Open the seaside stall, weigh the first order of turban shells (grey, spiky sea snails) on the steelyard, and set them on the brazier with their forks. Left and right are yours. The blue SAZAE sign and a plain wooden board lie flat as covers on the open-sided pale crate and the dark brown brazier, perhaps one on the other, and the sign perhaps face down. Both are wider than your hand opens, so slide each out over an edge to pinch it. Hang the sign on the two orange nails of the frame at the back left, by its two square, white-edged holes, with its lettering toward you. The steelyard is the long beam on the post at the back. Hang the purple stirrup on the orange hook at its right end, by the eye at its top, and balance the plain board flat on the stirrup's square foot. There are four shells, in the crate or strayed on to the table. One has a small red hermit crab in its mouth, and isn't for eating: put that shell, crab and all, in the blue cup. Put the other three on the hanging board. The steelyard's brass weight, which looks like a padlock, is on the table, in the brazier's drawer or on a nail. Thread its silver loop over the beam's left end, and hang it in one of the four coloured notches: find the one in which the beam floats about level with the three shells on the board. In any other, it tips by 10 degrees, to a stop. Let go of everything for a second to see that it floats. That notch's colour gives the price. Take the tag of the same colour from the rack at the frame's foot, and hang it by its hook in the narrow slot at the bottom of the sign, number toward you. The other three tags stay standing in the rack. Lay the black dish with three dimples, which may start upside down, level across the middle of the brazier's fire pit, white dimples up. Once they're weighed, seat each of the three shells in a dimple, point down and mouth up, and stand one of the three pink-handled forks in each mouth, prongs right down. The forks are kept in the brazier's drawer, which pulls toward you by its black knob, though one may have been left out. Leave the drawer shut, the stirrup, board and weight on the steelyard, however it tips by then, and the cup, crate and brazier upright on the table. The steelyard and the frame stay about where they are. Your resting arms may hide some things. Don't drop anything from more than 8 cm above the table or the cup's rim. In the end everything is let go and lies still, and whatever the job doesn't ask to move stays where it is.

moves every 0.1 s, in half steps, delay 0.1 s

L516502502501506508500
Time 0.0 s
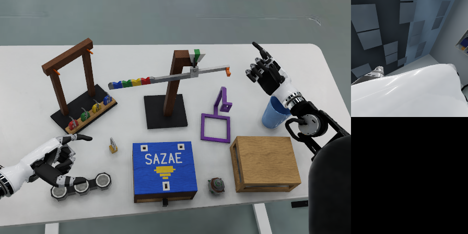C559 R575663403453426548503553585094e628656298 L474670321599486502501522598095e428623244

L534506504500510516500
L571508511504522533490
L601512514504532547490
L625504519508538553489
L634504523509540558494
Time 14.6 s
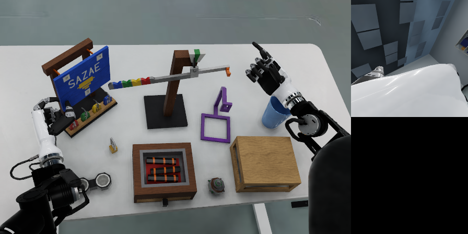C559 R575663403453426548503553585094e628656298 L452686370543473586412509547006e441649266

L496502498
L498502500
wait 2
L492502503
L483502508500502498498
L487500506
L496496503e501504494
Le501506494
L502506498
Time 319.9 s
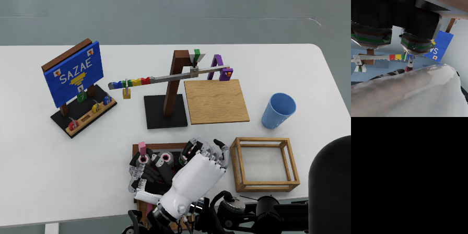C559 R503681333472494596407525475013e609666295 L538661330538535586565424502028e465672234

R500516498
R500516498
R500514498
R500514496
R500516498
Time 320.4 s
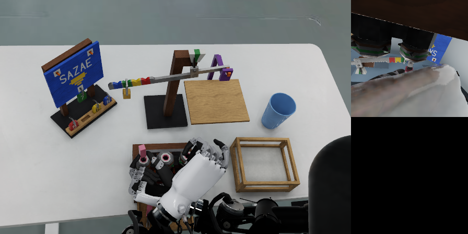C559 R504684333472494596407525475013e608667294 L538661330538535586565424502028e465672234

R500516498
R500508498
R500504498
hold
hold
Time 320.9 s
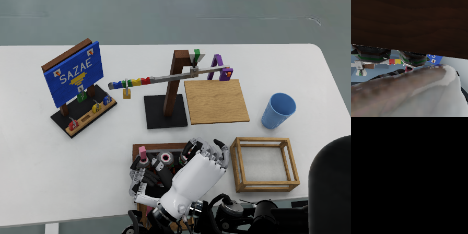C559 R504686333472494596407525475013e608667293 L538661330538535586565424502028e465672234

R500502498500500500514
R500502498500500500509
R498500498500500500506
hold
hold
hold
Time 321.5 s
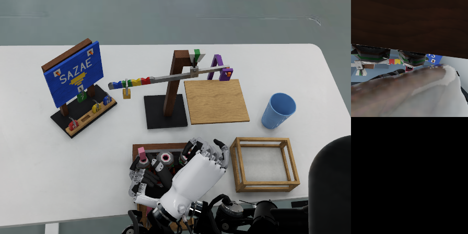C559 R504686333472494596407525475014e607668293 L538661330538535586565424502028e465672234

R500500500500500500506
R500500500500500500506
hold
hold
hold
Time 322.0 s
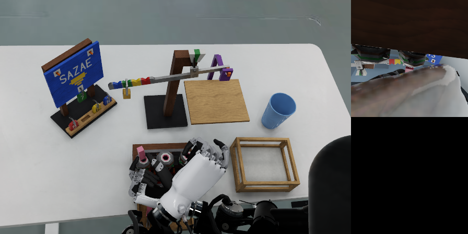C559 R504686333472494596407525475017e607668293 L538661330538535586565424502028e465672234

hold
R500500500500500500510
R500500500500500500510
R500500500500500500507
hold
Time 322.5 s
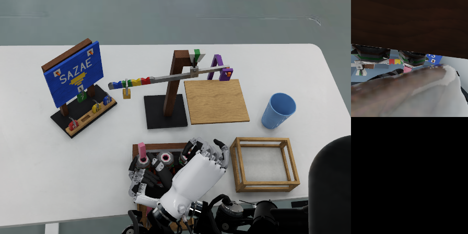C559 R504686333472494596407525475024e608668293 L538661330538535586565424502028e465672234

hold
hold
R506502487
R509502473
R517506458
R520506452
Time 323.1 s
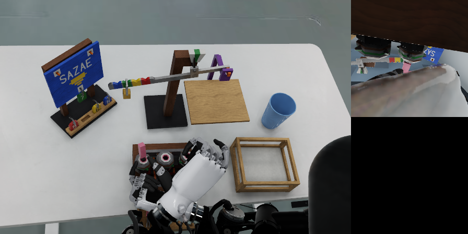C559 R505686328472493596407525475024e609668292 L538661330538535586565424502028e465672234

R517506464
R511504477
R507502493
R504502499
R504502502
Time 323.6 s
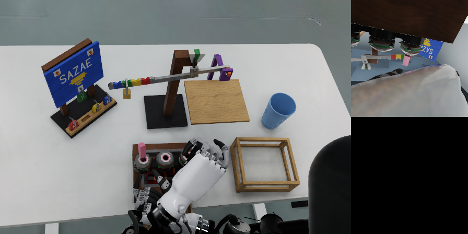C559 R507686322472494596407525474024e612669290 L538661330538535586565424502028e464672234

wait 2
R511502493493494495500 L486502498505502511500
R518502486485488492500 L472506495507504521500
R540504471469476486500 L441512491515508544500
R555506458458464479500 L415516488520514563500
R557514461448474478500 L397522485525516578500
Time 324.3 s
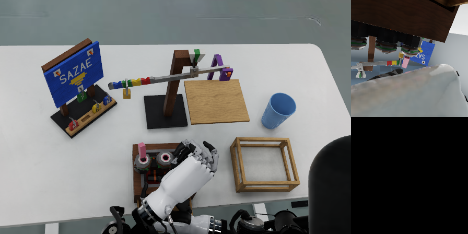C559 R512688317459513590413526457024e620665293 L529662329534536587579439494028e455665234

R550522470443488475500 L393526483526516584500
R529536473438508476500 L389528482524516584500
R516544486440524477500e498520484 L389530482524516584500e420346508
R502552480436530476500e477542475 L387530482522516583500e440342511
R496554479434532478500 L383524488524516586500
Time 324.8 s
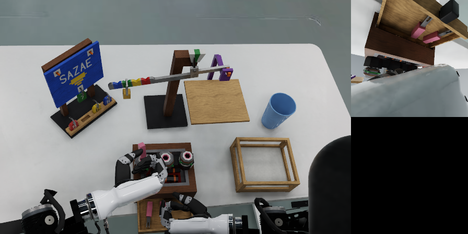C559 R521700311475571565415516450024e629661293 L499667326520532593595516474028e432633234

R494550481438532478500 L391526485523514579500
R496548485442530479500e449546470 L395528483521512573500
R495532489459522487500e460544465 L425522485512508554500
R495520489473514493500 L451520486504506535500e505422523
R497510494486506496500 L479510491502504516500
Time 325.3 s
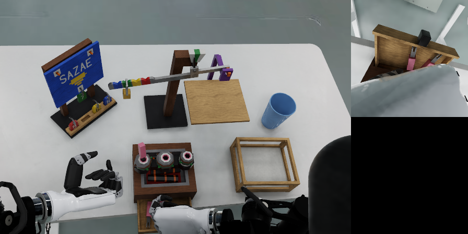C559 R521711308498594534408512464024e621669288 L479671324513525596572564474028e429608236

R496502500 L492500499501502506500
L500496502
L500496502
L500496502
hold
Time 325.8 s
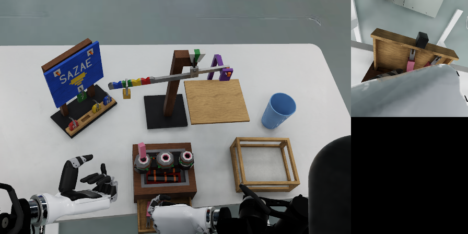C559 R521711308500595530407511465024e619670287 L477672323513525596569568473028e429604238

hold
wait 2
R500506500
R498512502
R498514504
R500510504
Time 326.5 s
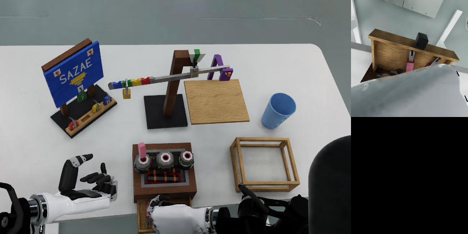C559 R521713308500595530407511465024e619671286 L477672323513525596569568473028e429603238

R500510504e496512481
R500512504e494514479
R500516502
R500510504
R500510504
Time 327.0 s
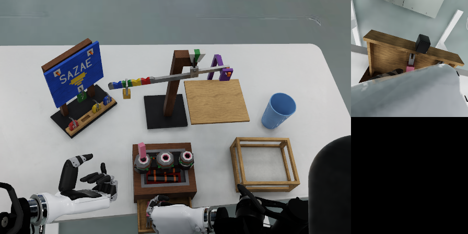C559 R521716309500596530407511465024e618673283 L477672323513525596569568473028e429603238

R498512504
R500514504
R500510504
R500504502e495506489
Re497506490
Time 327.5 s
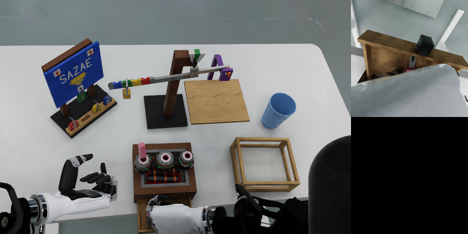C559 R521718310500595530407511465024e618673283 L477672323513525596569568473028e429603238

hold
hold
R500502500502500500473
R500500500502500500473
R500500500500500500493
